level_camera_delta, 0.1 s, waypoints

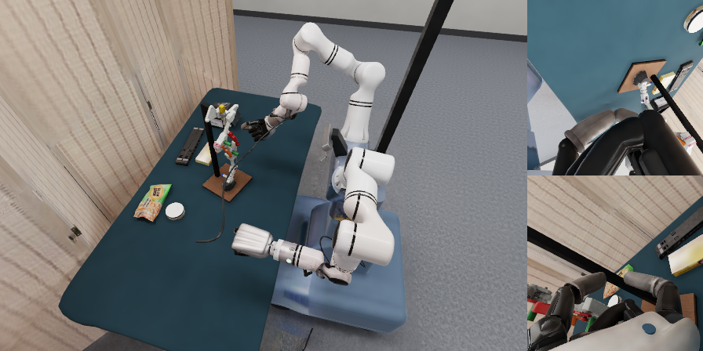R -91 809 947, -99 14 -1, 11 80 59, 20, tips 14 96 117, 4 117 149, -8 77 94, -25 82 78, -43 76 77. L -61 826 438, -15 73 67, -88 -41 25, 0, tips 14 98 106, 43 103 135, 34 76 79, 51 74 70, 61 81 51. Camera 1053, 0 76 64, 100 0 0

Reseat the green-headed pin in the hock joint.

R507507470493505500507t500501498i500499500l500500500 L500500500t501500501i500500500m500500500
